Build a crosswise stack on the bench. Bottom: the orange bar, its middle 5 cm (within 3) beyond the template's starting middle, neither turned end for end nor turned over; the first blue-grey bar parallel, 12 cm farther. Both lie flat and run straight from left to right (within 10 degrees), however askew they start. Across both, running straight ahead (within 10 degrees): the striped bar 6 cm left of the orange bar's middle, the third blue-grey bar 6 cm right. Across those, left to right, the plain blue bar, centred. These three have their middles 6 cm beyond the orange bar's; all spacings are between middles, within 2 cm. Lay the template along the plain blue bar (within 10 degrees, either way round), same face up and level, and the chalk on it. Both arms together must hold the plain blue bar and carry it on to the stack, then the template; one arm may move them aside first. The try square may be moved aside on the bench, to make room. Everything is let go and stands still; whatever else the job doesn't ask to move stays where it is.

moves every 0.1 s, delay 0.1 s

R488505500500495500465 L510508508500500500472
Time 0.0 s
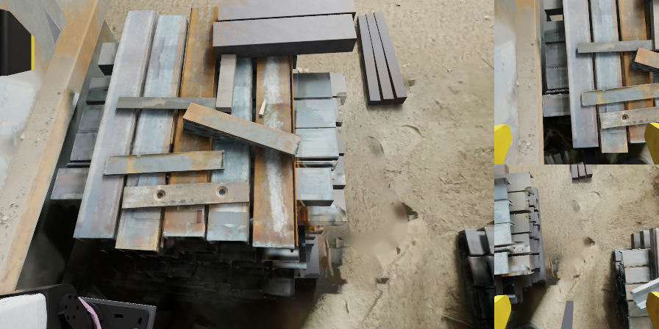C565 R590565299506588547599498490095 L426565314502589546600501494094

R475511500501490500465 L520516515499500501472
R473511500501489500481 L522517516499499501484
R470507501503487500500 L523519520
R470504503505487499500 L521520523500495501500
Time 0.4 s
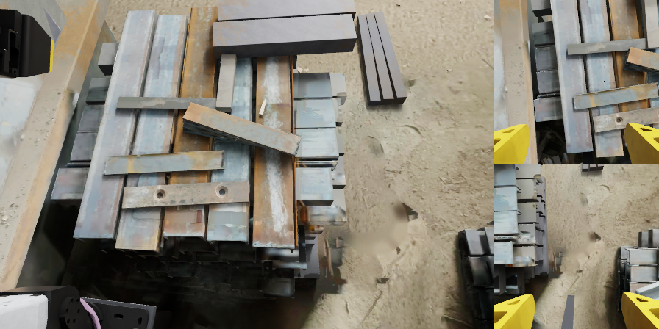C565 R584570298502590544600499498061 L432569317504590544599501490067

R465508504505485500500 L524522525500495501500
R463509503505484500500 L527524527500496501500
R464508504505484500500 L526524527500495501500
R464508505506484501500 L526523527501495502500
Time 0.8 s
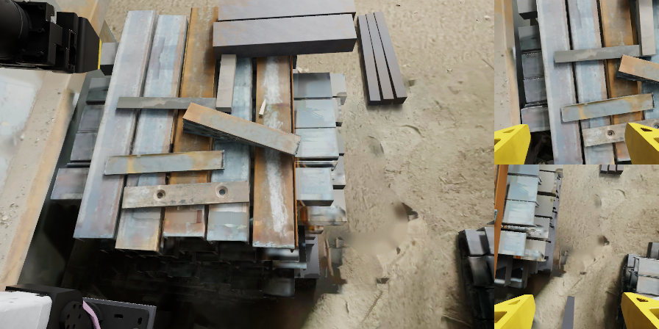C565 R574574298495590544599499513061 L441577324503590543599502490067

R475503505505489501500 L516516520501495501500
R474504505505489501500 L517516520501495501500
R470504505506488502500 L519517521501495502500
R463509503505485502500 L525523524500495502500
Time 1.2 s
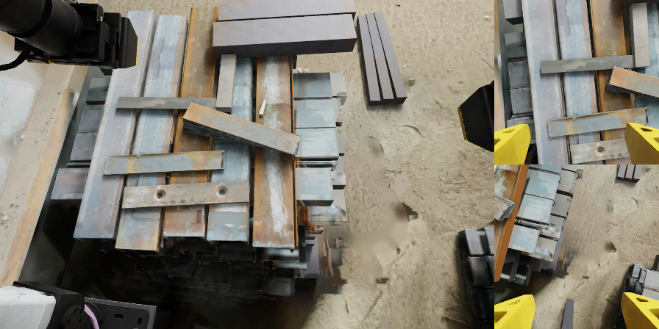C565 R565577298490589544597498525061 L449583330501590543600503491067

R474504502504489502500 L520517518500497502500
R473502504505489502500 L518515520501496501500
R470504504505487503500 L519513522502496501500
R462509503504484503500 L525517526501496502500
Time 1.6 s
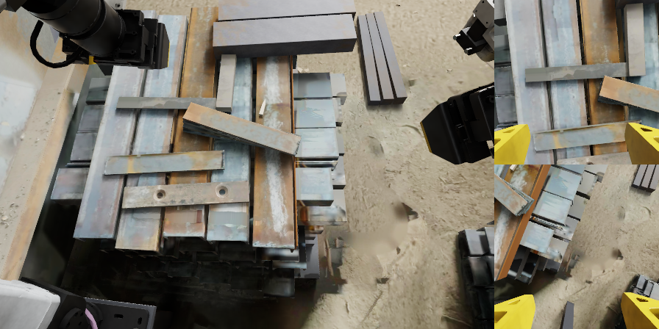C565 R557581298484589544593498537061 L456590335499591540600504492067

R472505502504488503500 L521512520501497501500
R471504503504488503500 L521512520502496501500
R469506504504487503500 L521510521503495501500
R462510503503484503500 L527514527503495502500
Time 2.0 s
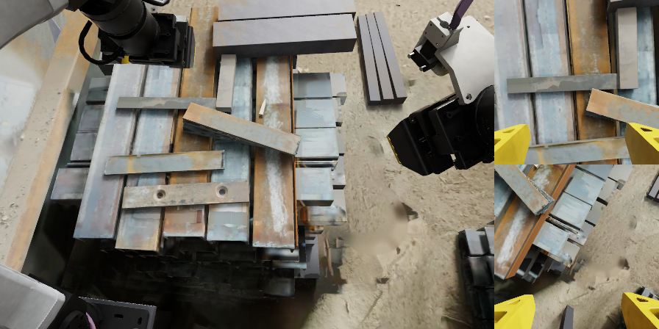C565 R549584298478588543588498548061 L463596341498592539600505493067

R470508503502488503500 L522512520502497502500
R470508504502488503500 L521514519501496502500
R467509504503487503500 L521513520502495502500
R460512503503484503500 L526515525502495503500
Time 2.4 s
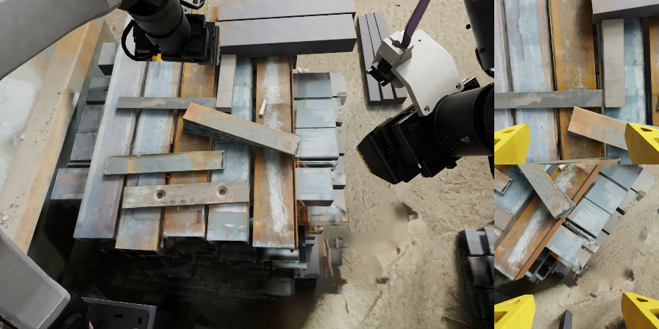C565 R540588298473587540581498558061 L472602347497592539600506494067

R455515502502482503500 L529522523501496503500
R453516503502481504500 L527524521501496503500
R458513503502483504500 L519520517501496503500
R458512503502482504500 L510517513502496502500
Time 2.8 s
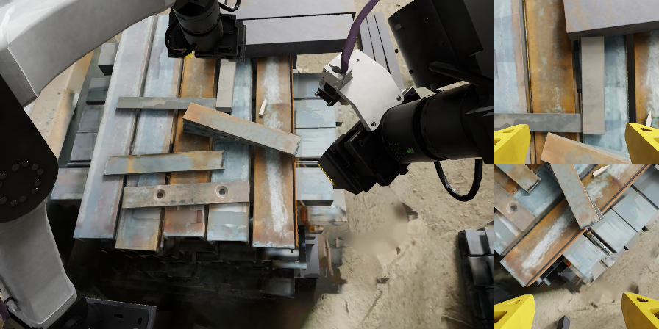C565 R527594298465587534569499573061 L482610355494592539600508495067

R456512503502481504500 L504516510501497502500
R458511502502482504500 L500514507
R456512501502482505500 L498518505500499501500
R454510501503481505500 L496522503499500501500
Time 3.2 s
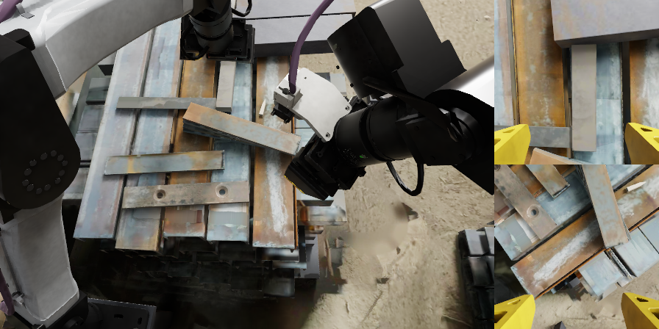C565 R516600298460587528556500583061 L484613357494591541600508496067

R457508501503482505500 L495522501498501501500
R455509501502481505500 L498517500
R453506503503481506500 L498511501
R454502504503482507500 L498510500
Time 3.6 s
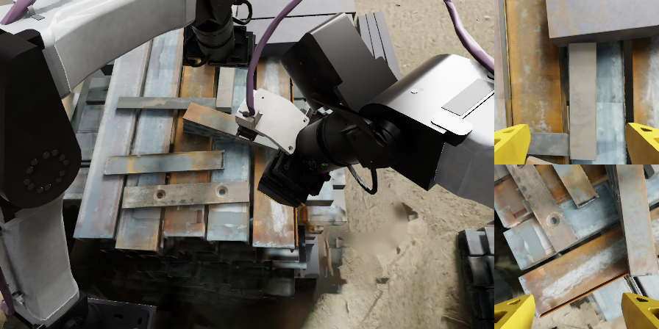C565 R507606297457588521544501590061 L484617357495591541600508496067

R452502502503481507500 L497510499497501501500
R450502501503479508500 L497511498497500502500
R453502500502480507500 L496511498496500502500
R451504498502479507500 L496510498497500502500
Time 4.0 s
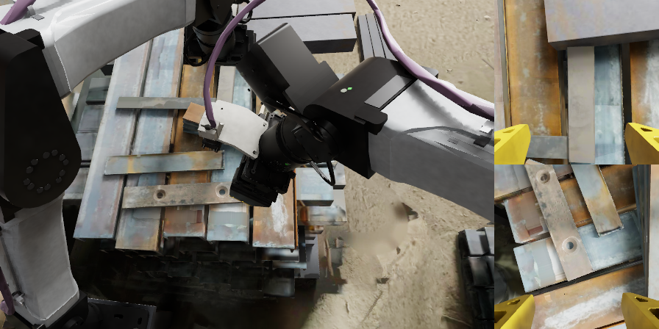C565 R495610298452587513528501596061 L484617358495591542600507496067

R451505497501478507500 L496510498497500502500
R454504496501480507500 L497509498497500502500
R456507496500480507500 L496509498497500502500
R461508495500481507500 L496509498497500502500
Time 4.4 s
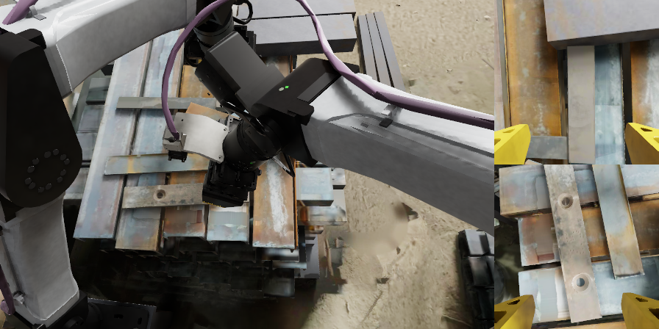C565 R483615298448585504510502599061 L484617358495591541600507496067

R464506495500482507500 L496509498497500502500
R473509495500487506500 L496509498497500502500
R479509495500491505500 L496509498497500502500
R484509496500495504500 L497508498497500501500
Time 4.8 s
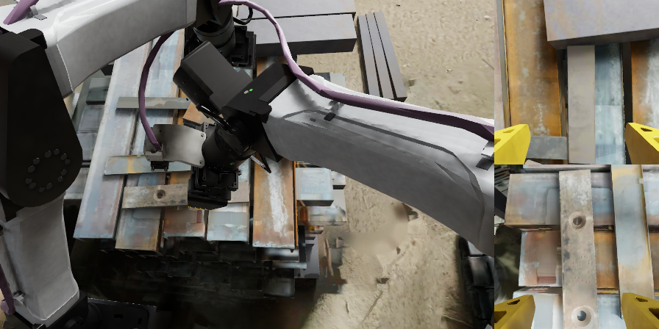C565 R475619298446584497497502600061 L484617358495591541600507496067

R486506496500496504500 L497505498
R489507496499497503500 L498502497
R492509496499498502500 L499501497
R495513496498499501500 L500501497
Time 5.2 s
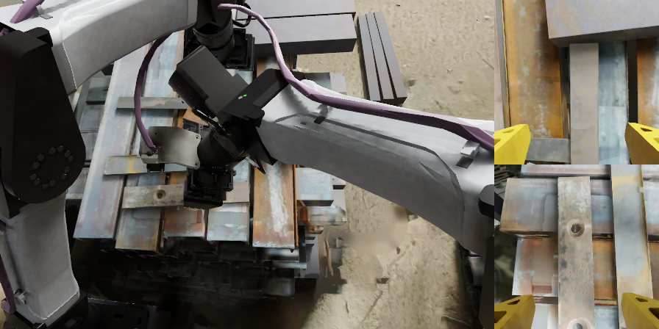C565 R473620299444583498496500600061 L483619358494592540600508496067

R496516496 L500501497
R497517496497500500500 L500501497
R497515496498501499500 L500501497
R497511496 L500501497
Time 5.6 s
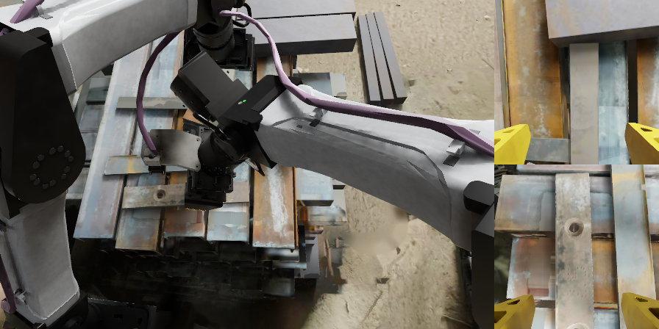C565 R473623299444583498496500600061 L483619358494592540600508496067

R497508496 L500501497
R496507496 L500500498
R497507496
R497508495
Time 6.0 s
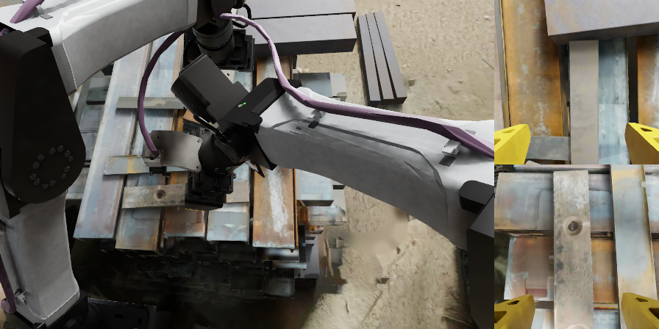C565 R473623299444583499497499600061 L483619357494592539600508496067

R497507495
R497507495
R497508495
R497508495
R497508495
R497508495
R497508495
R498507495
R499505497
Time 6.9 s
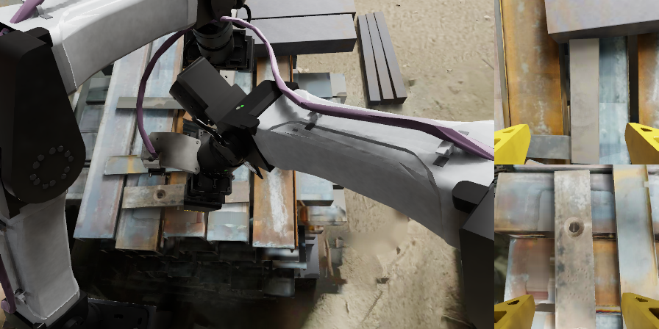C565 R473624298445583498497500600061 L483619357494592539600508496067

hold
hold
hold
R498508498 L501509502500501500492
R497517496499499501500 L501519503500501500492
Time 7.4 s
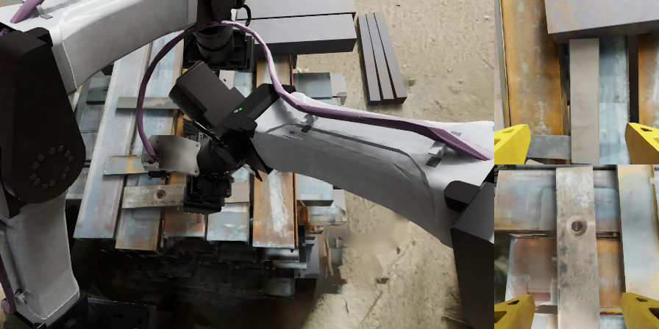C565 R472625298445583498497501600061 L483619357494592539600508496064

R497522495 L501528504500501500495
R497522496 L500536503
R496516499 L500535503
R495511501 L501529504
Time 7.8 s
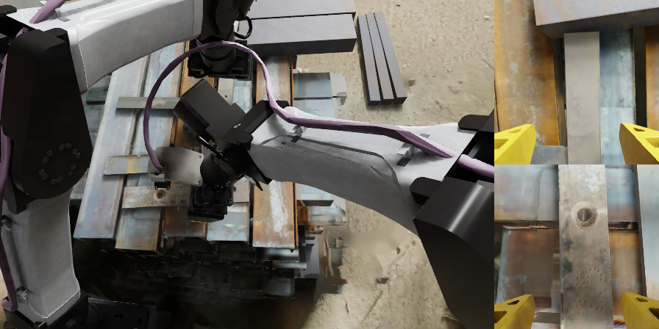C565 R473633296446584496497502600061 L483626357494593537599509494059

R498513500500500501500 L501521505
R502515499499500499500 L501517505
R504516497499500498500 L500514504
R505515497498500497500 L500513503
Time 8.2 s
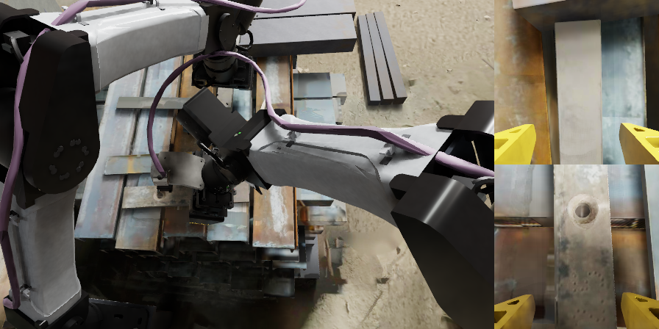C565 R472636297445584497497501600060 L484632357494592538599509494059

R506515496498500496500 L499513500
R507515495497500495500 L498514499499500500500
R507515495497500495500 L497515497
R508515495497500495500 L497515497498500501500
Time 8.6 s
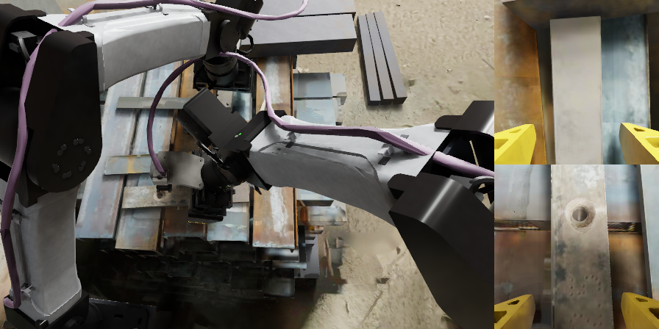C565 R472636297444583498497500600060 L484635358494592538599508494059

R508515495497500495500 L497516497
R508515495497500495500 L497514497
R508515495497500495500 L497514497
R507515495497500495500 L497514496
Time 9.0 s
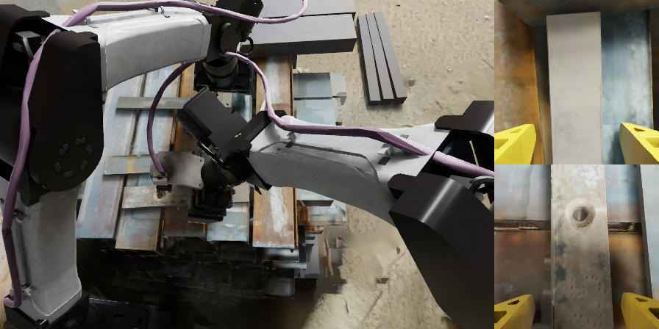C565 R472636297444583498497500600060 L484636358495592538599508494059

R507515495497500495500 L496514495497500501500
R507515495497500495500 L496514495497500501500
R507515495497500495500 L496514495497500501500
R508515495497500495500 L496514495497500501500
R508515494497500495500 L496514495497500501500
R508515494497500495500 L496514495497500501500
R508515494497500495500 L496514495497500502500
R508515494497500495500 L495514494497500502500
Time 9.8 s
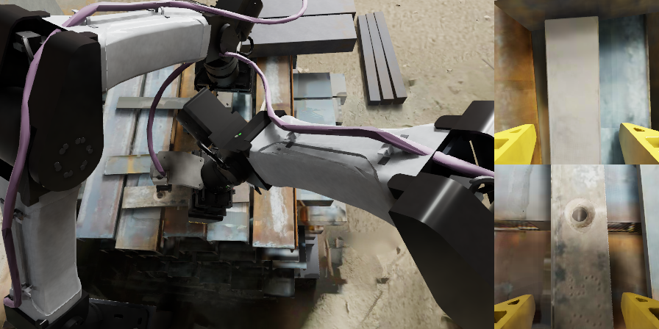C565 R472636297444583498497500600060 L484636358496592539600507494059

R508515495497500495500 L495514494497500502500
R508515494497500495500 L495514493496500502500
R508515494497500495500 L495513493496500502500
R508515494497500495500 L495514492496500502500
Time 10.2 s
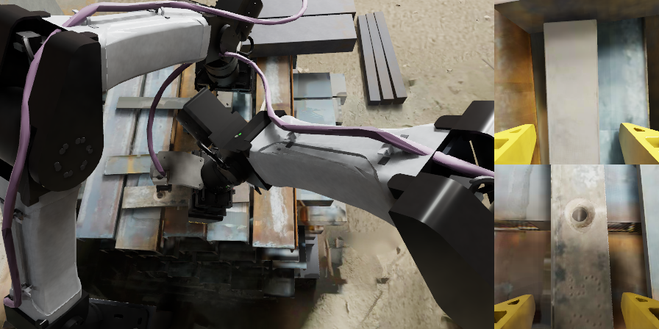C565 R472636297444583498497500600060 L484636359496592540600507494059

R504508498499500498488 L497504495497500498483
R500501501500500500488 L499495498499500494483
R501501499499500500460 L497495497499499495460
R501501499499500499460 L494494497499499497460
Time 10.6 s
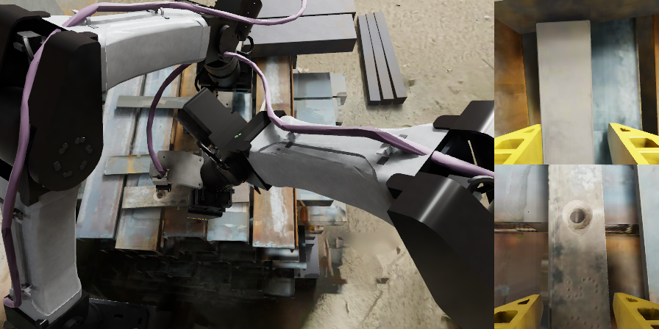C565 R471636298444583499497500600045 L485636359500592539600503493037

R502501498499500499460 L496492497499499498471
R502501498499500499460 L496493497499499499470
R502501498499500499460 L496493497499499499470
R502487498 L499492496499507499490
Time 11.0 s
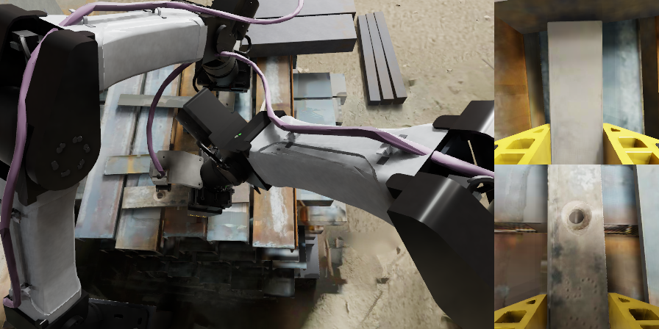C565 R471636298444583499497499600041 L485636359500592539600502493031

R502474498 L503492495499514499490
R501462491 L507491495499521499490
R501451483499501500490 L511490494500526499490
R499458476 L512475494500521499490
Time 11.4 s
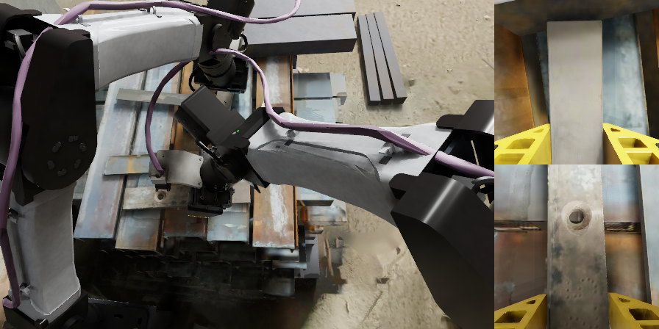C565 R472635296446584497497502600041 L484636359503592538599503485031

R495466473502502504490 L511460495501516499490
R493472482504502506490 L508458496501510498490
R492480494505502508490 L499446500502503498490
R490482506506502509490 L490436505505497497490
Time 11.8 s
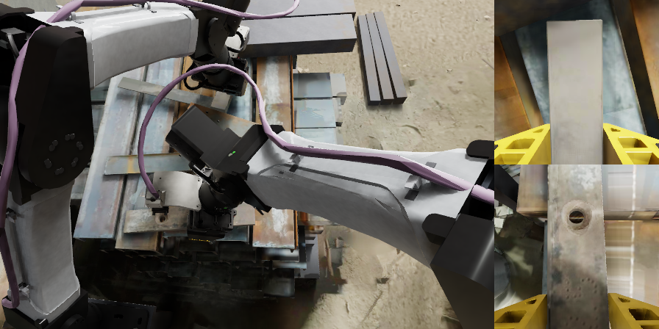C565 R474634286450587493497506600041 L485635356507594532596502471031

R491483509506502509490 L488432508507495497490
R493489508505501507490 L478435517510492496490
R494495507504501505490 L468437524513490496490
R495493507503501505490 L475438526515491495490
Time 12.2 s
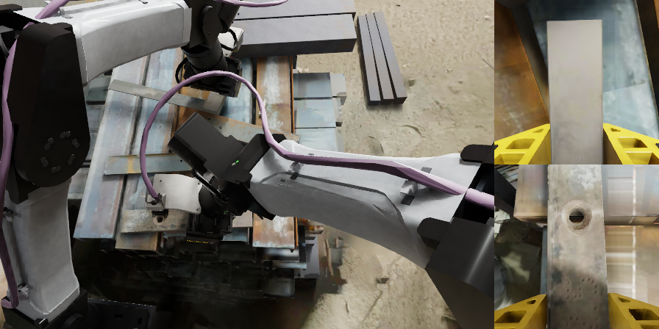C565 R473635286447585496498504600041 L480634354505597525596502473031

R496499506503501503490 L473440527515491496490
R497501505502501503490 L480446535515491497490
R498504504 L482450545515490497490
R500505503501501501490 L487451553516490498490
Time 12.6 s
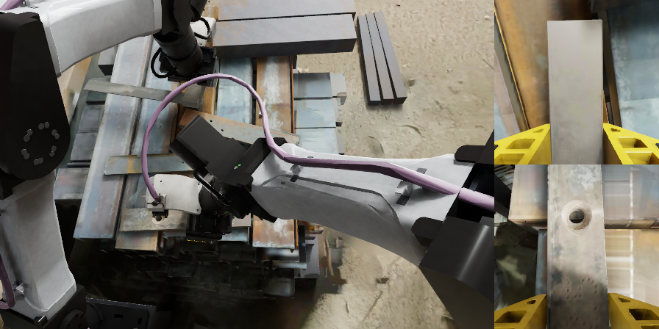C565 R472636287445584497498502600041 L470631358502597525598502482031

R501504503 L489471555516488499490
R502503502 L488489545512487500490
R502504502 L491494531510489501490
R502503502 L497493524510493500490
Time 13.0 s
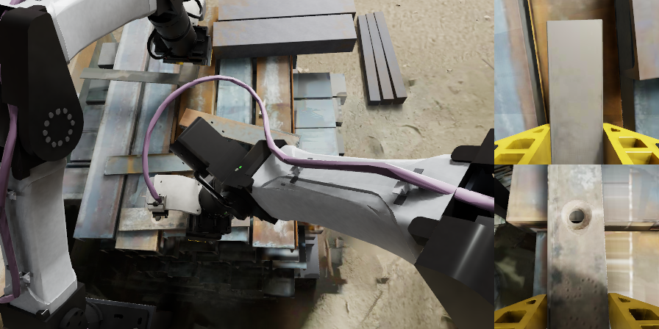C565 R472636287444583498498501600041 L466634368500596528600503492031

R502503502 L502484524513496499490
R502504502 L502480523513497499490
R502504502 L503484520512498498490
R502504502 L504487518511499498490
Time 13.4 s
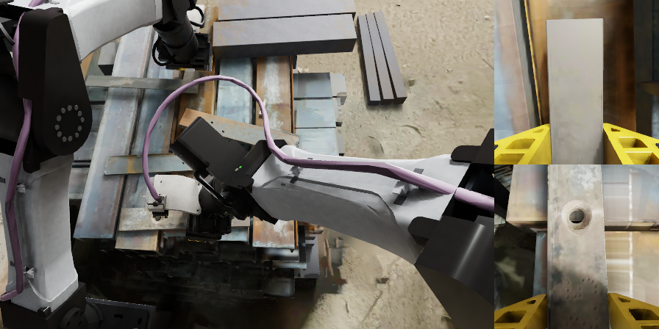C565 R472636287444583498498501600041 L466636370500595531600502492031

R502503502 L505490515509500498490
R502503502 L504490512507501498490
R502503502 L503492509506500499490
R502503502 L503495508505500499490
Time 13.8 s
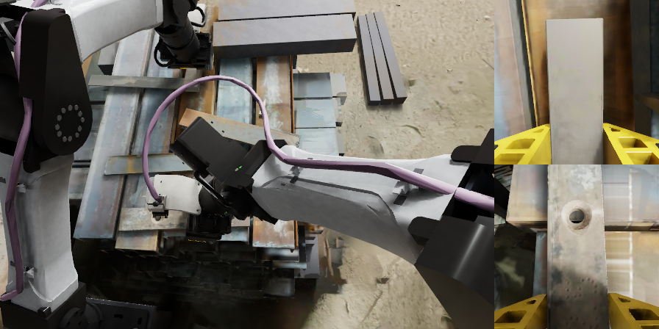C565 R472636287444583498498501600041 L467636372501594533600502493031

R502504502 L503498507505500499490
R502503502 L503501506504501499490
R502504502 L503501506504501499490
R502503502 L503501506504500499490
R502503502 L503501506504500499490
R502503502 L503501506504500499490
R501503502 L503501506504500499490
R502503502 L503501506504500499490
R502503502 L503501506504500499490
R502503502 L503501506504500499490
R502503502 L503501506504500499490
R501495501500500499514 L501493503502500500515
R500486500500500500514 L500485500500500500515
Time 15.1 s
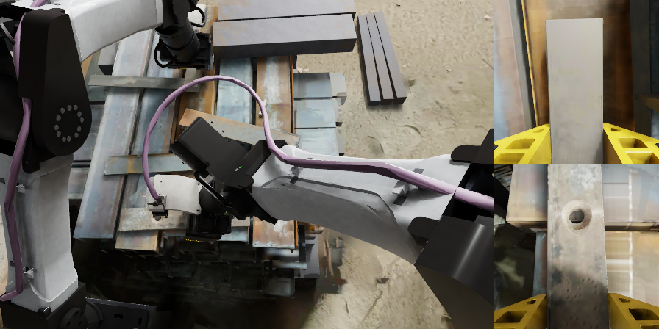C565 R472636287444583498498501600041 L467636372501594534600502493031

R501471500500500500513 L500469500500503500514
R501455501 L500452501501506500500
R515445505501501499509 L501440501503513499521
R527435511503501500509 L499436497503519499521
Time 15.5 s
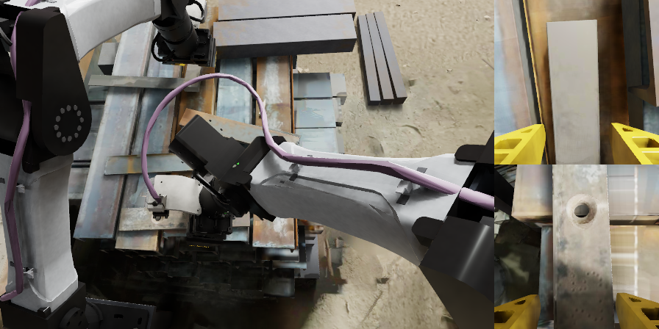C565 R473635286448585495498504600055 L467632372501595532599502489050

R538440513504500501505 L496443484503522499512
R543451516504500500500 L496447477505522498500
R541463512503498500500 L497453473506521497500
R541471506502497499500 L498463471506521497500
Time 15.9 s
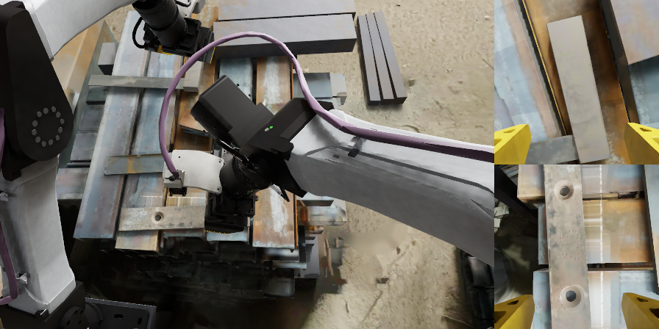C565 R484623291450587498502503600061 L465623367507596529596502471066

R542473504502496500500 L498471473506521497500
R541473502502496501500 L498475475507520497500
R541471503502496501500 L498475476508520496500
R541471502502495501500 L499473477509520495500
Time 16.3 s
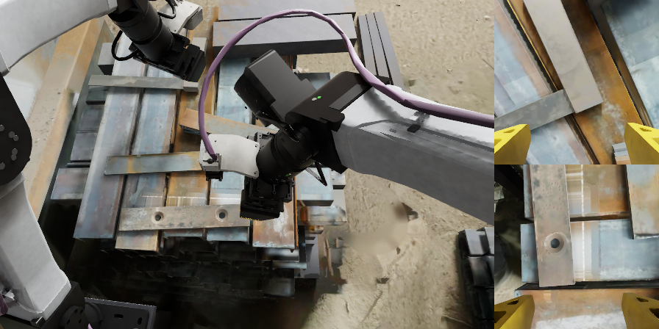C565 R498621295454589499504504600061 L463622355513596524588500453066

R539472502502495501500 L499472479509520495500
R540471501503495502500 L500472480509520495500
R539470501504494503500 L500474479509520495500
R540468502504494504500 L500476476508520495500
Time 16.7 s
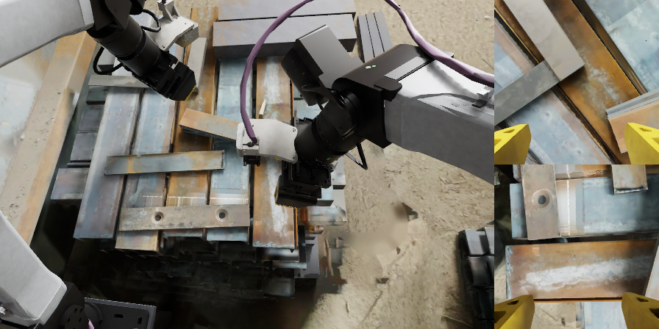C565 R511617298457590499505503600061 L461620347519596522578499438066

R528472499504494504500 L501477483508515496500
R527472498504494504500 L501477484508515496500
R529470500505494504500 L501479480507516495500
R534466502505494504500 L499480474507518495500
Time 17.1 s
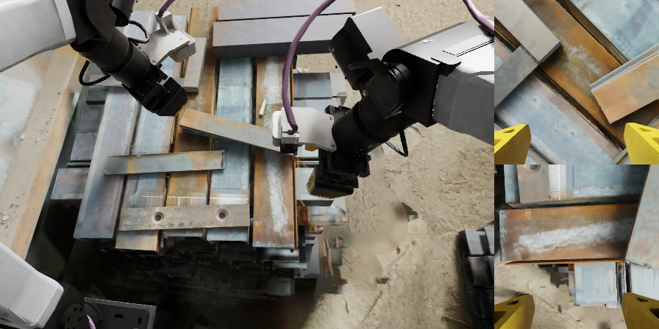C565 R522615300458591499504503600061 L459619339524595520568498426066

R540464506507495504500 L498480469507521495500
R538463506508494504500 L498479465506523495500
R528466502508493505500 L499480471505520495500
R513478497506494504500 L498483466504522495500
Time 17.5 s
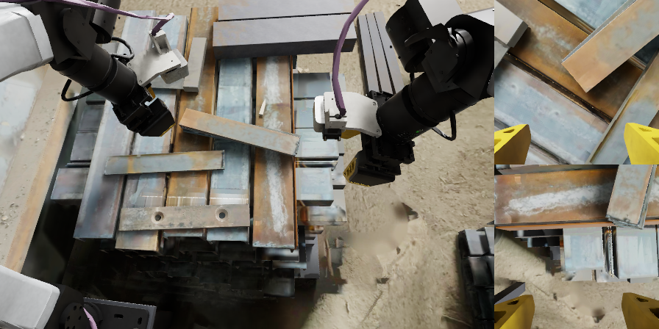C565 R536612304458591501505501600061 L457618330530594517553498415066

R502489494503494503500 L497486461504525495500
R496490494503495503500 L499487467504520496500
R496503493500497502500 L501497471504522496500
R496515494498499500500 L502508474504524495500
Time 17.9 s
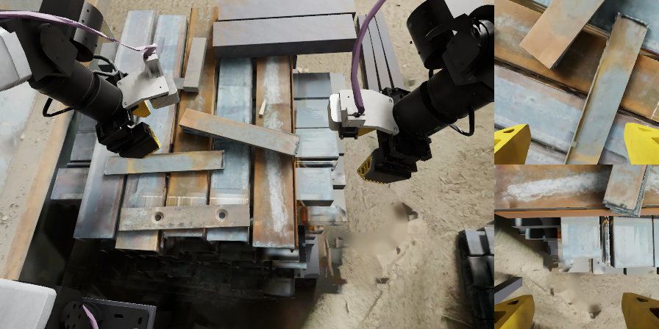C565 R540612304458591501503500600061 L455618321534593511535498406066

R496512495 L502520480503525495500
R496504498 L503521489504524495500
R497494501 L506518500505521494500
R498490501503499501500 L506510503505515495500
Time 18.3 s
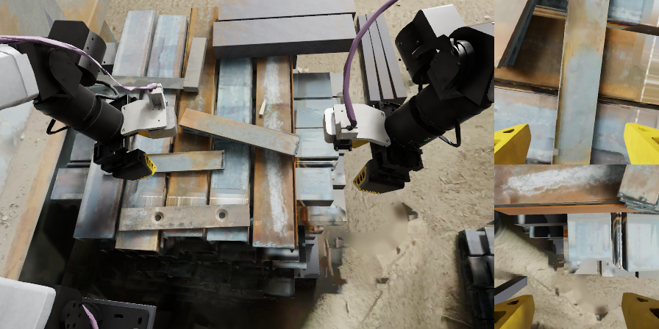C565 R539617303459591497502504600061 L454626314537593502514496401066

R498490500 L506507502504509495500
R498491500 L506505502504505495500
R498491500 L506507500502502496500
R498491500 L505506500502501496500
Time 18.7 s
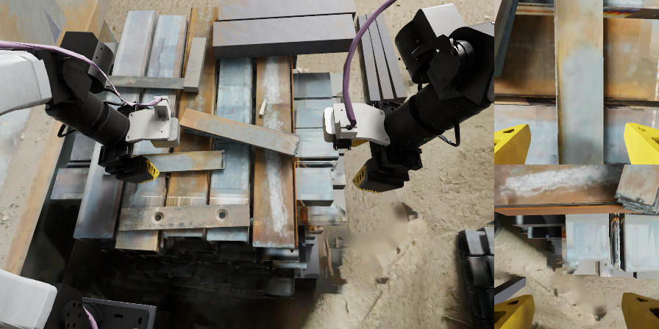C565 R539617303459591498502503600061 L455631314538592500504498400066

R499491500 L505503501502500496500
R499491500 L505502502502500496500
R499491500 L505502502501500496500
R499491500 L505503501501500496500
